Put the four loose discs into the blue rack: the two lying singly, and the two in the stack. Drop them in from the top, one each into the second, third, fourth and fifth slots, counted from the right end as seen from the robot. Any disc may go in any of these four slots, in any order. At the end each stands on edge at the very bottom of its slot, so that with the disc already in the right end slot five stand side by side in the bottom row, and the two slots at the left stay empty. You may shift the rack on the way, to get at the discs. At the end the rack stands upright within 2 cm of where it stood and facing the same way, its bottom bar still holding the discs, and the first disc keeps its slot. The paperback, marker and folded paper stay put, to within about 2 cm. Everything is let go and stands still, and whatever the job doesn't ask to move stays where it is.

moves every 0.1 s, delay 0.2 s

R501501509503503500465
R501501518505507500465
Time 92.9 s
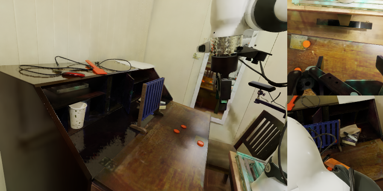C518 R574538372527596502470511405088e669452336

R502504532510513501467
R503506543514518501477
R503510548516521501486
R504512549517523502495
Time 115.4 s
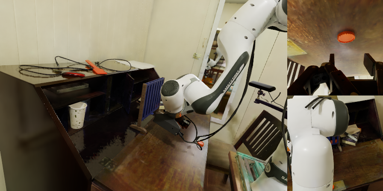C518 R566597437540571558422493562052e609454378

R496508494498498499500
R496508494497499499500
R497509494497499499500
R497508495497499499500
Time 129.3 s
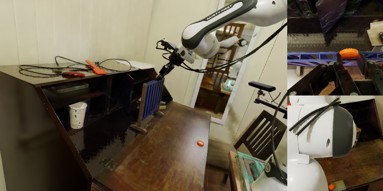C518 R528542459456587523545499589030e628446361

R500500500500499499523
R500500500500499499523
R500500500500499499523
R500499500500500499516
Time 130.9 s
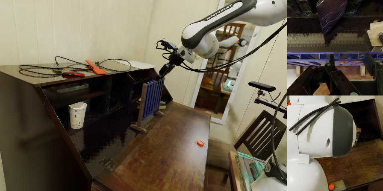C518 R529541459456587523544499590052e629445360

R538467476506495490500
R542474471508494487500
R536485473507495488500
R537494471507494487500
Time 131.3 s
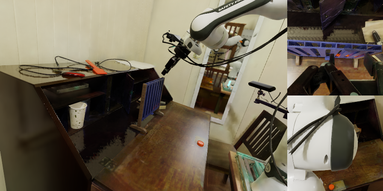C518 R537530455463589525538490592052e636444352

R539500470507493486500
R535503475506494487500
R536506473506493487500
R539508472506492485500
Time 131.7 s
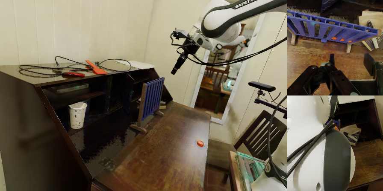C518 R547527447473592529528479594052e643445343

R534509475506493487500e512507465
R535512474506492486500e511509464
R537516474506490485500
R533515478505491487500
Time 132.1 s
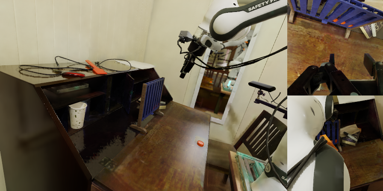C518 R556529441485593532518471594052e647446334

R533519477505490486500
R534522476505489484500
R529520479504491486500
R529524479504490485500
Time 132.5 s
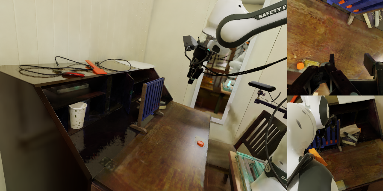C518 R565534434496594535504465594052e650449327

R530526479503489484500
R526524482503490486500
R526528482502490486500
R526531482502489484500
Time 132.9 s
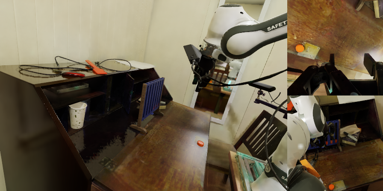C518 R573541428508592538490463592052e651450323

R522528485501490486500
R521531484501490485500
R521534485500489483500
R518531487500490485500
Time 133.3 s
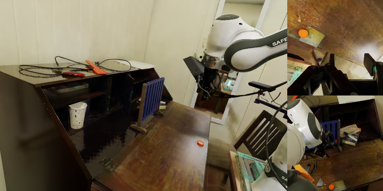C518 R581550423520589540475465590052e651451320

R516536487499490484500
R516540488498490483500
R512536490498491485500
R511540491497491484500
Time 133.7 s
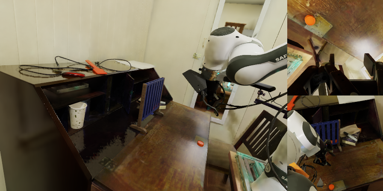C518 R586558419529585543463469587052e649451321

R510544491496491484500
R507540492497493486500
R505545492495493485500
R504548492495493484500
